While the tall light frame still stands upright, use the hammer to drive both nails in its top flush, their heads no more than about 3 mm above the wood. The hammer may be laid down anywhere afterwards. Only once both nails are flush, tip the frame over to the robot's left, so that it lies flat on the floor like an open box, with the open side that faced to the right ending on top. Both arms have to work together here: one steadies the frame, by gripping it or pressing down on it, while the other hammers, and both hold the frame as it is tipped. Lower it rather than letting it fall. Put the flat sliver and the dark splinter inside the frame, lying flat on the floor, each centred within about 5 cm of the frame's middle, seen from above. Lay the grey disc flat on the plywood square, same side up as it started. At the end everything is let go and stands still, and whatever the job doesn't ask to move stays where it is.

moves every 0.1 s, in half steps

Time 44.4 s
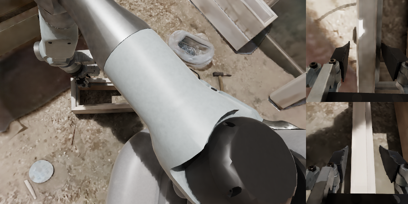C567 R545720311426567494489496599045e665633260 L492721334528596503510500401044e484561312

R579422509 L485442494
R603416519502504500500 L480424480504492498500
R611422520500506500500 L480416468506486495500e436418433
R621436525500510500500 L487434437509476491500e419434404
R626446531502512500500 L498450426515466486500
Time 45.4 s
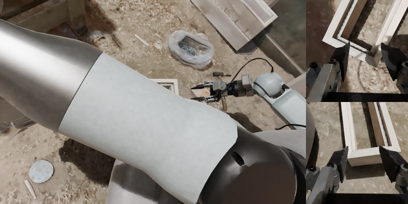C567 R605692322427568505505497600045e705616244 L483698307532587538556515418044e460544278

R633460524500514500500 L497510418509460487500e472532431
R637474519498514498500 L499522420507458487496
R639486517498514498500 L495534420505458487500
R642502513498516496500e528468459 L496546422503458488494
R646510508498516496500e522474459 L490554425501458490500
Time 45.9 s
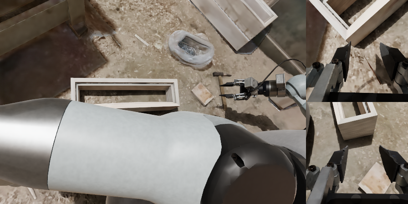C567 R639686327428568513516498599045e716605235 L482706287524581553583511445040e454557255

R644514506498516498500 L488556429501456490494
R648516506498518498500 L489556433503458488500
R648516506498518498500 L489556433503458488495
R647516504498516496500 L484558429501458490500
R643516504498516496500 L489550439499464492495e536550383
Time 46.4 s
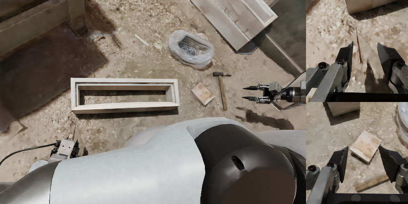C567 R673689328431569521529499596045e720599230 L481721269512579560598501479033e457572229

R638512507498516498500e498502500 L490542447499468492500e542540387
R601508507498514498500e496508504 L484526468502476496500
R567508507500510500500 L486518481502486498500
R528506499 L492506497502494500500
R512502503 L494500503e508502481
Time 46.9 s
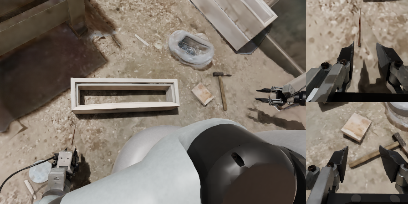C567 R692691329433570526536500593045e719599231 L479726262505579562600498494031e463578214

R500498504 L498498504e506500483
L498500502
L500500504
L500500504
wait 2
L497514512500500500495
L496530523500500500495
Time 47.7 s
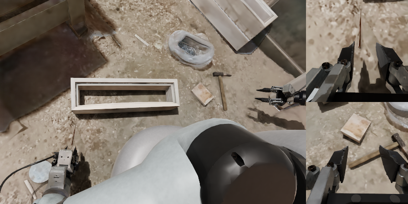C567 R692691329433569526536500593045e719599231 L479728264505578562600498494028e465580212

L494560537500500500488e537562472
L494586541500500500490e553586470
L487572530502498502493
L483550512
L491532493
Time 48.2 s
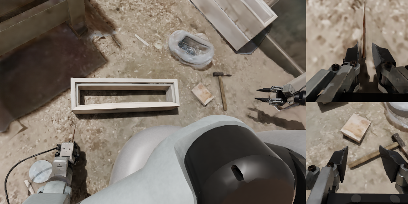C567 R692691329433569526536500593045e719599231 L478743270505578562600498494018e473595208

L499522494e523520485
L500510498e514510484
L498504498
L500500500500500500482
L500500500500500500482
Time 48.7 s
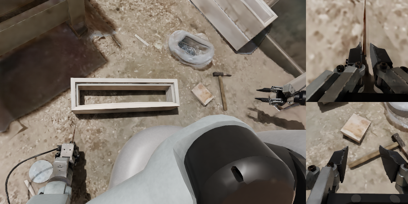C567 R692691329433569526536500593045e719599231 L478745270505578562600498494008e476597207

L500500500500500500488
hold
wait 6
L500480500
L500460500
L500416502
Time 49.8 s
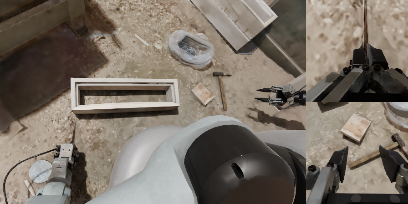C567 R692691329433569526536500593045e719599231 L477739269505578562600499494004e473591206

L504382504e458388482
L519362508e460370484
L534356512
L570374533
L603396543
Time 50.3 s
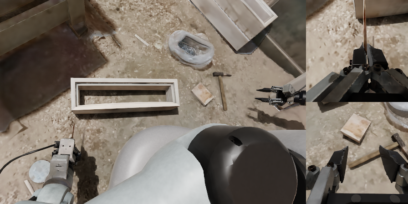C567 R692691329433569526536500593045e719599231 L483708272503579562600500494004e464565207

L624422565500500496496e501470492
L622442581e508506485
L609462611500494496496
L594480627498494496496
L587488633498494496496
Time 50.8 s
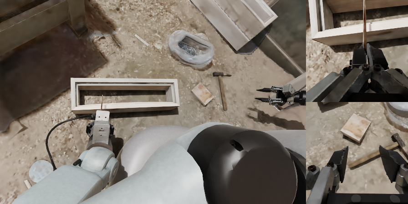C567 R692691329433569526536500593045e719599231 L508700295502581558600500497004e465572208

L583492630496494498496
L583494630496492498496e537634526
L581494632498492498496e554644534
L579496632496492496496
L575498631496494498496
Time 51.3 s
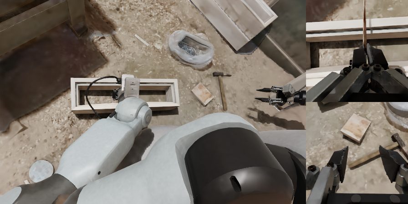C567 R692691329433569526536500593045e719599231 L526699327498584554600500504004e475604219

L575498631496494500496
L574502627494494499496
L574506629496494498496e568584629
L570512627496494500496e566562640
L568532621
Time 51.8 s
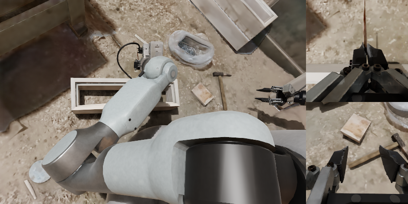C567 R692691329433569526536500593045e719599231 L545700359496586551600500509004e494627247

L567548617502500500496
L558570608504502502496e554514609
L553582603506504501496e548502607
L549588601508506501496
L551592597508508503496
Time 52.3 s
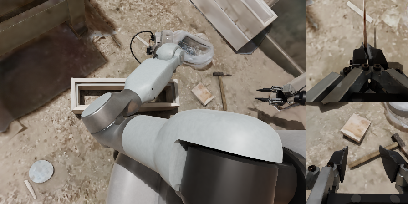C567 R692691329433569526536500593045e719599231 L562716387500582557600497505004e511631272

L546590592506506503496
L542586590506506503496
L523566566
L506550540500500504496
L494526517
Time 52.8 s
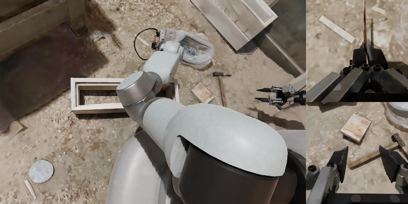C567 R692691329433569526536500593045e719599231 L572731404501579561600498501004e529630289

L492512503
L494502501
hold
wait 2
L498514498500504500496
L496530496500508500496
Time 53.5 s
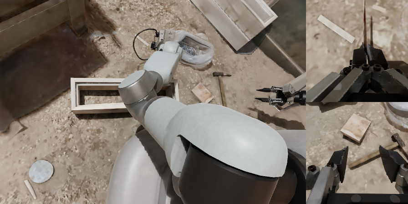C567 R692691329433569526536500593045e719599231 L572733405503579561600498499004e531629290

L489554493500510502496
L491570493500510502496
L491562491
L487546493
L490526497
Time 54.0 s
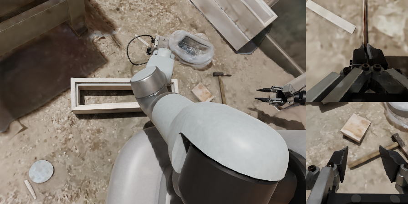C567 R692691329433569526536500593045e719599231 L571745404506579561600498493004e538628293

L496516498
L493510495498498500496
L491504493500494500496
L484500486500488500496
L478502480500482498496
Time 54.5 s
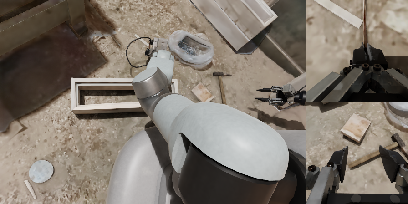C567 R692691329433569526536500593045e719599231 L567747402501579561600499499004e539628292

L473500475500476498496
L469500471500472498496
L468500467500472498496e480512478
L464498468500472498496e480508482
L469498473500478500496
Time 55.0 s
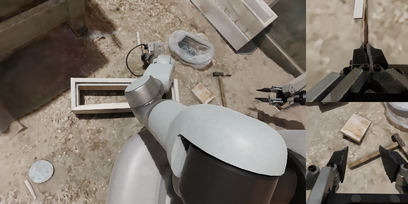C567 R692691329433569526536500593045e719599231 L558747395487579559597499523004e535631287

L479500476500480498496
L486500485500486498496
L493500489500490500496
L499494494
L508488495
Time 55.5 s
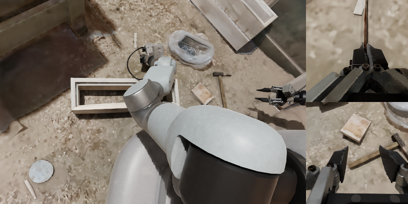C567 R692691329433569526536500593045e719599231 L555746392481579558595499532004e533632285

L512464499
L512442501e451498491
L517418506e440496488
L521402508
L521424504
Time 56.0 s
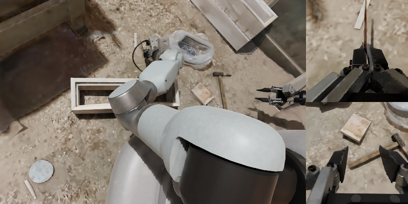C567 R692691329433569526536500593045e719599231 L556730392480579558595500532004e524632282

L516450502
L508480497
L504494498
L500500498
hold
L495496492502508498496
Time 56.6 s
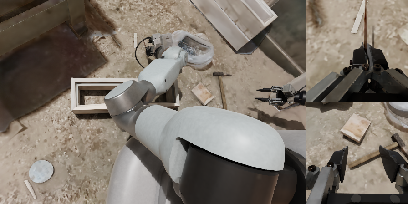C567 R692691329433569526536500593045e719599231 L557725392481579558595499532004e522632281

L493490487504518498496
L481480470506536499496
L482468460510552497496
L473462453512560497496
L478460450512562497496
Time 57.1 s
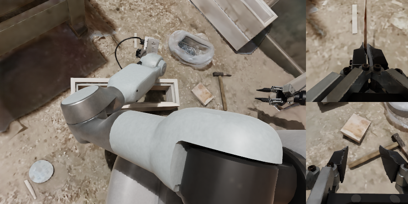C567 R692691329433569526536500593045e719599231 L551719385509574566600495492004e494623272

L480460448512562499496
L476462448512562499496e406424470
L474464448512562497496e421426476
L468464449512560497496
L465466452512560499496
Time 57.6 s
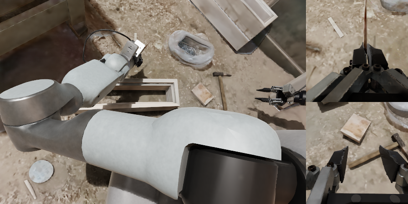C567 R692691329433569526536500593045e719599231 L546708372548566558579496439004e472604267

L460470448510560501496
L454470447508560503496
L450472443507560505496
L442480430501558512496e480462502
L435486419496558519496e482462500
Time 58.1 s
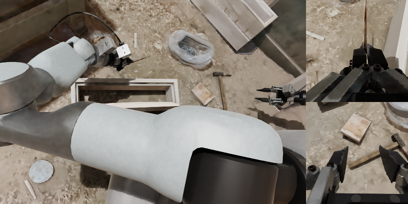C567 R692691329433569526536500593045e719599231 L537702356569566531540502408004e465592268

L425500404485544530496
L420512396478532543496
L431518385475526547496
L443520387475520545496
L463514416479514532496
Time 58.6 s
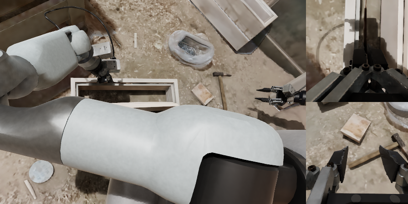C567 R692691329433569526536500593045e719599231 L516706328542591496512490401004e459578267

L480508444486510520496
L493504477495504509496
L497502490
hold
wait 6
L510514499
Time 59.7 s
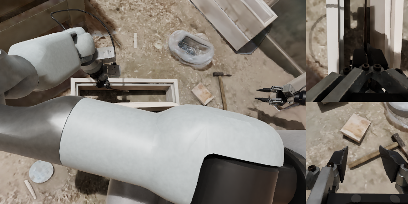C567 R692691329433569526536500593045e719599231 L514707323536593491510487401004e459576267

L516526496502500502496
L531558493
L541580489
L543590487
L529586491
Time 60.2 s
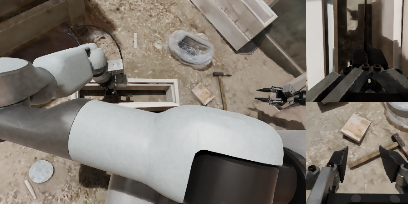C567 R692691329433569526536500593045e719599231 L523723321536593492510488401004e464589269

L522582496
L524578497e538568500
L516562496e532554497
L512546499
L502528504
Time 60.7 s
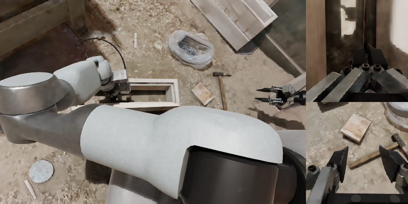C567 R692691329433569526536500593045e719599231 L528738320536593492510488401004e471602270

L504518504
L500508504
L500502504
L498500504502500502514
L498500502502500502508
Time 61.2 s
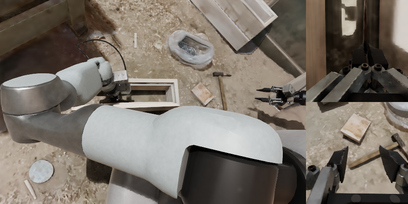C567 R692691329433569526536500593045e719599231 L529740320535593493510488401008e473603270

L500500500500500500506
hold
hold
hold
hold
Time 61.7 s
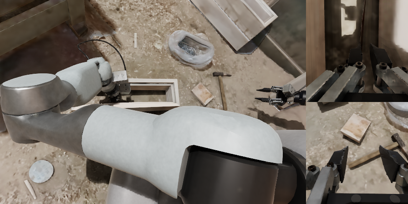C567 R692691329433569526536500593045e719599231 L528740320535593492510488401011e472603270

hold
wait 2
L494482503
L486464504
L471422507
L460392506
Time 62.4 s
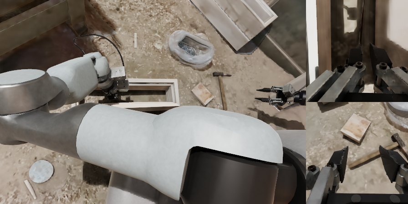C567 R692691329433569526536500593045e719599231 L524730321535593492511488401011e468596269

L457372513
L461366512502498500500
L495396551510478495500
L525428586517458492500e485476475
L553466597521448490500e502520478
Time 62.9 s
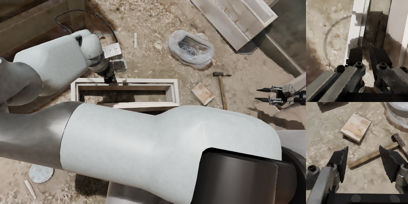C567 R692691329433569526536500593045e719599231 L521705335538592509532496405011e459581264

L557484600521446490500
L563496600519446488500
L560496604521444490500
L556506609519442490500
L558518608515442488500
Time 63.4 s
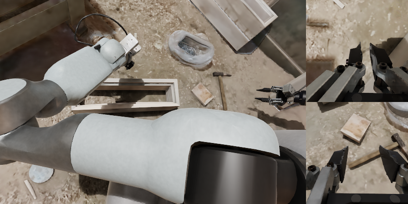C567 R692691329433569526536500593045e719599231 L535705362532584543574506433011e468598262

L547536618509442491507
L538550623505442491507
L530562624501444492511
L523572618497444492508
L517574615497446494511
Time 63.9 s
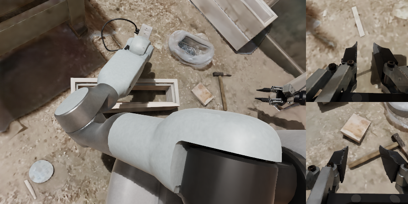C567 R692691329433569526536500593045e719599231 L546718393512581558597501477023e498625272

L516572609497448494508
L506558576496462496507
L499542546496474496500
L486524518498486500500
L490512503e501494512
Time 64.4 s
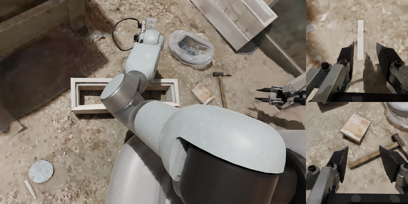C567 R692691329433569526536500593045e719599231 L549728408501581558600498501031e520629285

L494504499e493494507
L494502501
hold
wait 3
L498518500
L498536500502500500500
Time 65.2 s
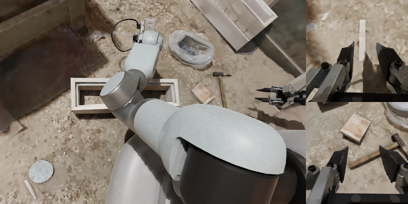C567 R692691329433569526536500593045e719599231 L548730408501581559600498502031e521629287

L498568496504500502500
L497590494504500502500
L493582491
L485560490
L483534496
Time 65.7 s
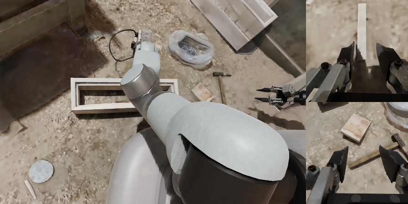C567 R692691329433569526536500593045e719599231 L548745409501579561600498501031e533627294

L491522495
L493512495
L498504496
L500502498500500500469
L500502498500500500469
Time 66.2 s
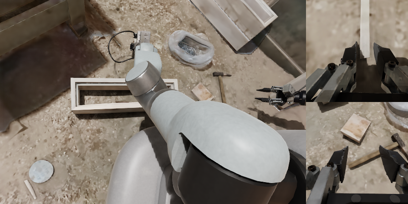C567 R692691329433569526536500593045e719599231 L547747408500579561600498502018e535626296

L500502498500500500477
L502500500500500500488
L502500500500500500488
L502500500500500500488
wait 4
L500482496
L501464494
L505420487502504498490
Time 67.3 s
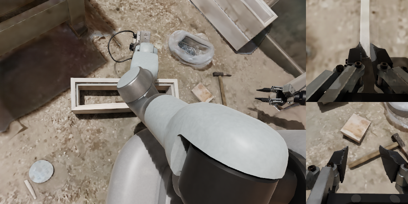C567 R692691329433569526536500593045e719599231 L546743405499580560600500502013e527628290

L514384482504508496490
L512374460511528493490
L509384439515546488490
L488414413513554491490
L490426409513558493490
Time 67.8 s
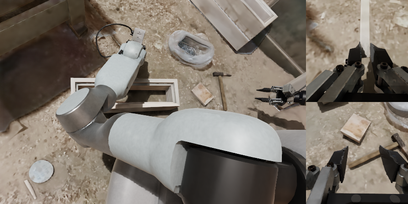C567 R692691329433569526536500593045e719599231 L544719391524574562595494470013e493623269

L492434406513560491490
L486440405513560491490
L478444406513558493490
L477446404513558493490
L471452399510558499490e445430478
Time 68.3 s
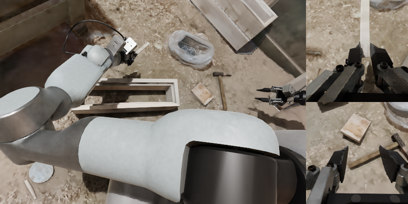C567 R692691329433569526536500593045e719599231 L540703367560564548566494425013e469602261

L464458395509558505490e454434481
L458472390506552517490
L447488385505548530490
L449510381502540540490
L451526385499532548490
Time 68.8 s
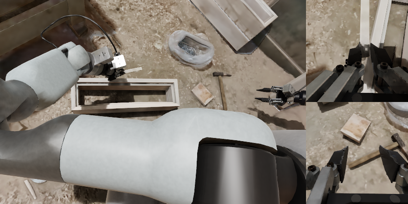C567 R692691329433569526536500593045e719599231 L526701339557578525529509405013e459582258

L458530390499528550490
L463526397499526546490
L475518422499518532490
L486510449500512520490
L493504477499506510490
